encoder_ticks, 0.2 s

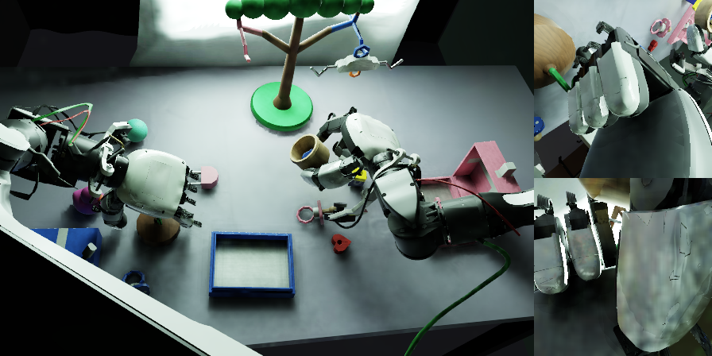R joints -35 -87 52 72 80 -95, 443 18 86, 35 66 -66, -92 37 -12, 54, tips 13 111 79, 13 31 85, 21 74 13, 40 72 5, 56 71 -7. L joints 63 -63 100 74 -84 36, 366 287 22, -25 2 -97, -8 -100 0, 86, tips 20 -125 81, 23 -14 84, 20 -73 15, 36 -72 4, 53 -71 -8. Camera -5 209 702, 54 -14 -83, -9 -99 11
1654,1061,2636,2862,2960,968,54,13,111,79,13,31,85,21,74,13,40,72,5,56,71,-7,2763,1331,3190,2892,1093,2462,86,20,-125,81,23,-14,84,20,-73,15,36,-72,4,53,-71,-8

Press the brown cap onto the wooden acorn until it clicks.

1654,1061,2636,2862,2960,968,7,13,111,79,13,31,85,21,74,13,40,72,5,56,71,-7,2769,1315,3201,2891,1092,2460,47,22,-117,81,25,-22,84,20,-73,15,36,-72,4,53,-71,-8
